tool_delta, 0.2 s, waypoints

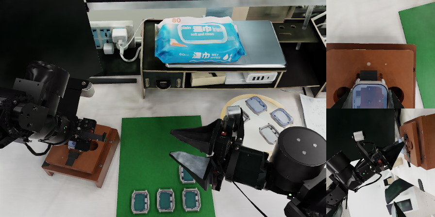R 23 418 231, -92 11 38, 2 97 -23, 48. L -180 514 308, 12 91 39, 97 -2 -25, 36. Camera 604, 0 80 60, 100 0 0

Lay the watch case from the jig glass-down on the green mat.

R500500500500500500499 L505537469484501488489
